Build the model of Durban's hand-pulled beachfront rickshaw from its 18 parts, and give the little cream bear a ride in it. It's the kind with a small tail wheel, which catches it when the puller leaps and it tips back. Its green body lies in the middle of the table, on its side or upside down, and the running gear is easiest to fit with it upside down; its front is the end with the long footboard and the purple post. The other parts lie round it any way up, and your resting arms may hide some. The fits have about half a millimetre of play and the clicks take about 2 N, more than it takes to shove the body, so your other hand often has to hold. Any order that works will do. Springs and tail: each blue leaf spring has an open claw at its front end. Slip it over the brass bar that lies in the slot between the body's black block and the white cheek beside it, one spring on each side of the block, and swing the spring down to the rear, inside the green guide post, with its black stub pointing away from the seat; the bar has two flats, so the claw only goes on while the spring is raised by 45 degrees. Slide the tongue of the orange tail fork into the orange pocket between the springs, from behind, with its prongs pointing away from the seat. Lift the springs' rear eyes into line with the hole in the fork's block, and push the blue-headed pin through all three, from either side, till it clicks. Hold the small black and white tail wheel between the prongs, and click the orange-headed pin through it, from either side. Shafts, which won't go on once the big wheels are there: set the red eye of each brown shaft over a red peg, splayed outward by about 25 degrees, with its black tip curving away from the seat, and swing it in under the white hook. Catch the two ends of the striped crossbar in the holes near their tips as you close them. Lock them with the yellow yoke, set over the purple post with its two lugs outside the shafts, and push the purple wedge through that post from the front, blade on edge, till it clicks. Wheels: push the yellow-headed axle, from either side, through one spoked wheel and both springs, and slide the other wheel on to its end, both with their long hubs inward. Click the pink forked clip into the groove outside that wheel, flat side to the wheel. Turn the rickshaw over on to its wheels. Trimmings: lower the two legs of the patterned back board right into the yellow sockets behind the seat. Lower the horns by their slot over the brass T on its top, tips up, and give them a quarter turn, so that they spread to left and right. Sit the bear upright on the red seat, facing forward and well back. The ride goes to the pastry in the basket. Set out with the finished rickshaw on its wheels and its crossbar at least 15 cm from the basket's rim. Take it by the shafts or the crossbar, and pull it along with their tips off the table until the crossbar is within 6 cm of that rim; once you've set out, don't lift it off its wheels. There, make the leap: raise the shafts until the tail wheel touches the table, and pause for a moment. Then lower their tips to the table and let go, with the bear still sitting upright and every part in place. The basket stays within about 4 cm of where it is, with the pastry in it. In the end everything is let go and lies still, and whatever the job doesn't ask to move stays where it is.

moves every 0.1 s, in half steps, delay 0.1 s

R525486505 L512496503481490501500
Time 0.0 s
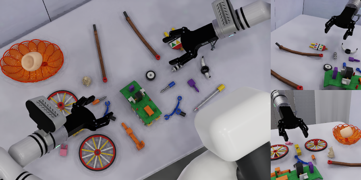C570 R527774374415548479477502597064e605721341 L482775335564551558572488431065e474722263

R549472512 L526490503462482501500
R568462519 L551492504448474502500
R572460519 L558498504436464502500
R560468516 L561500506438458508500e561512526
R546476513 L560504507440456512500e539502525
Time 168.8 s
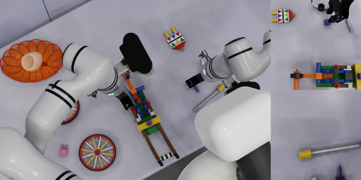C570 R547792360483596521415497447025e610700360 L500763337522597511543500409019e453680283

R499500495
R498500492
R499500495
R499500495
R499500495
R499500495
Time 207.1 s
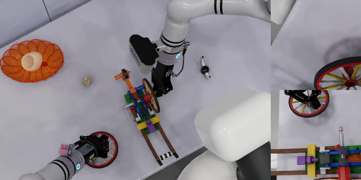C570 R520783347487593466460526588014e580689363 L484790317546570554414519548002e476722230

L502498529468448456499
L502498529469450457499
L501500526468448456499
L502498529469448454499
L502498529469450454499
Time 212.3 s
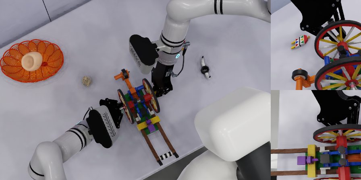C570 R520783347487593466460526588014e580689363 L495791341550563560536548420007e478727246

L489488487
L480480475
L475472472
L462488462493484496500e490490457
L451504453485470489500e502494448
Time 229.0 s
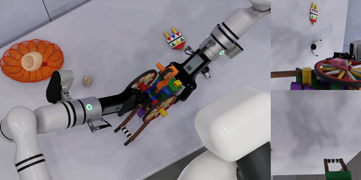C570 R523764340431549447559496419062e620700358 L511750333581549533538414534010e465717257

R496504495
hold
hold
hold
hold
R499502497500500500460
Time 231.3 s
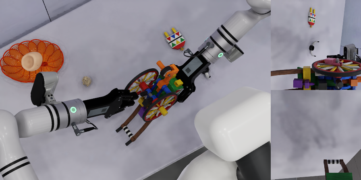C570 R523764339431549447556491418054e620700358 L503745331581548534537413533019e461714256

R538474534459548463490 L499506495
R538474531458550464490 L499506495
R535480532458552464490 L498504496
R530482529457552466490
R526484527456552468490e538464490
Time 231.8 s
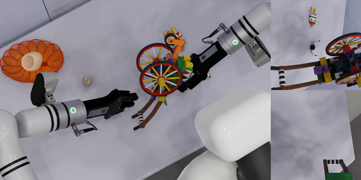C570 R531758345428554457511447416054e632688359 L503745330581548534538414533019e461714256

R523488525455554469490e535468488
R520492521458554473490
R517494519455554474490
R515496518455554474490
R509498517456556477490
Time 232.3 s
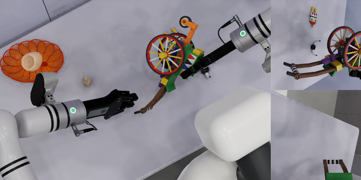C570 R537755351425559470454421459054e640678357 L503745330581549533538414534019e460714256

R504498514455556478490
R502504513455556481490
R498506511454556483490e503482499
R494510506453558485490
R491512504455558486490
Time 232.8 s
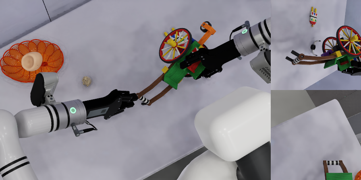C570 R538756353424563483435428525054e641671357 L503745330581549533538414534019e460714256

R487514502454558487490
R485514503455558490490
R481520496453558494490
R475522490452558495490
R473528487452560495490
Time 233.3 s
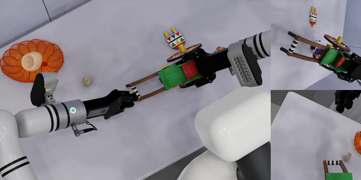C570 R535761353424565496459458581054e639673358 L503745330581549533538414534019e460714256

R470530485453560498490
R469528482458552501490
R469528482462546501490
R472524481473534503490
R472520481480524502490
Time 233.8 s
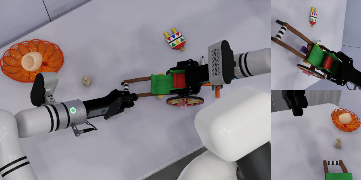C570 R528768349426567507503493600054e636688355 L503745330581549533538414534019e460714256

R483510490490512501490e486526496
R492502498
R496498502
hold
hold
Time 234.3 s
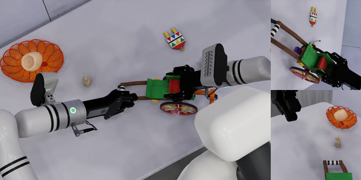C570 R526770348426567508511500599054e635695354 L503745330581549533538414534019e460714256

hold
hold
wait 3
R500506500
R502512501501500503490
R504516500
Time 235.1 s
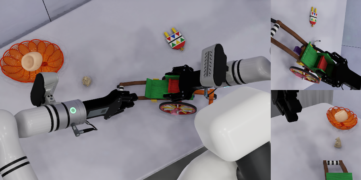C570 R525770348426567508510500599054e634695353 L503745330581549533538414534019e460714256

R504516500
R500512500
R502514501
R500508500
R503504499
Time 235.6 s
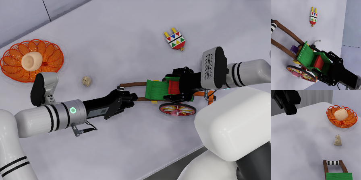C570 R526773348425566508511500599054e635697351 L503745330581549533538414534019e460714256

R502502501
hold
R500502500500498500514 L480522514513504517500
R502502501500498500509 L460544525525510533500
R509492501500500500508 L436566542536516549500
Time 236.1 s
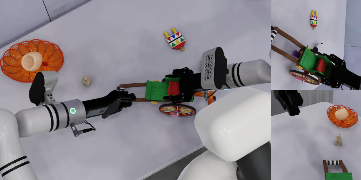C570 R525774347425566508510500599057e636697351 L501748332578553534546415527019e460713256

R520484502 L423578553542522559500
R531470499 L417584556541526565506
R538464501 L417584556537530568506
R546466508497496494500 L418582554531532566500
R549468515493492489500 L420582555528536567500
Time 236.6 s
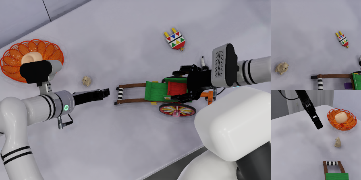C570 R530768347425565508510499600062e640692351 L483767342554574541583446488023e459711260

R568476526489486482500 L430572549521534559500
R584482530487482479500 L441560542518528549500
R583500541490484481500 L457544535511522537500
R564510537493486484500 L469534526507516527500
R544518521493490489500 L487514518504508514500
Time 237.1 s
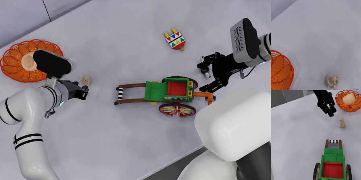C570 R549764351436576490497511599062e636660360 L465785353525586544590497456024e461711266

R525514517497492494500 L500504507
R515510506499494497500
R506506501
hold
hold
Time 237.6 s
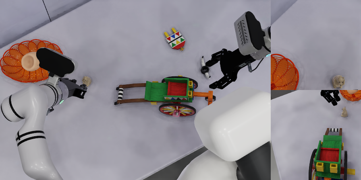C570 R554767353440579485493514599062e632656362 L464786355523587544589500454024e462711268

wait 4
L510514522
L523530544
L527530541
L519526527
L506514510
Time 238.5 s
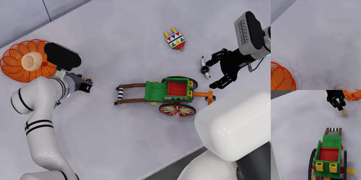C570 R554767354440579485494514599062e632656362 L467791360523587544589500454024e465711274

L503502506
L500498504
hold
hold
L501498503
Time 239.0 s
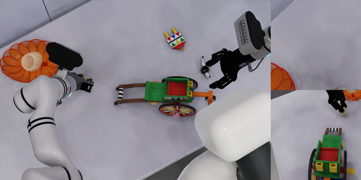C570 R554767354440579485494514599062e632656362 L468793362523587544589500454024e466710276

L501500503502500501476
L502500501500500500476
L501502498500500500486
L501502498500500500486
L500502500500502500486
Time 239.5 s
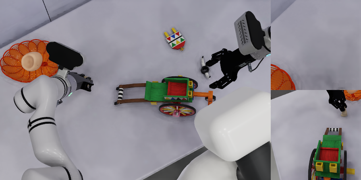C570 R554767354440579485494514599062e632656362 L468793362523587544589501454014e466711276

L500500500
hold
hold
hold
L501492498
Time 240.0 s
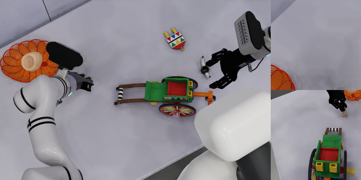C570 R554767354440579485494514599062e632656362 L468793362523587544588501453014e466710276

L501486498
L497470501
L496460500
L519454495498512503490
L545456487497524505490
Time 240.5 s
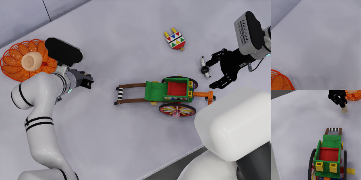C570 R554767354440579485494514599062e632656362 L469786362523587544588500452014e464709275

L580446482496542507490
L596438477496552507490
L608436477497556505490
L608440477497558505490
L614444476499560502490
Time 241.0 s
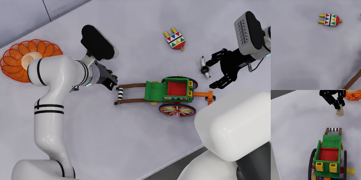C570 R554767354440579485494514599062e632656362 L491773356533590529562502421014e464705279

L618446476500560500490
L622454473500560496490
L623458474501562494490e550482557
L611470476502554492490e553488549
L600476479502548492490
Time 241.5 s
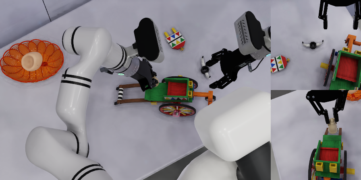C570 R554767354440579485494514599062e632656362 L520762349545589508513502401014e471699292

L572486484501534494490
L557490489501526494490
L529496494502514497490
L513496498
hold
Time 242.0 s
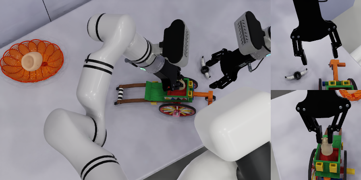C570 R554767354440579485494514599062e632656362 L534759346550587498489504401014e478697298

hold
hold
L500504500497502498490
L500506500494502499490
L504514500
L511518502
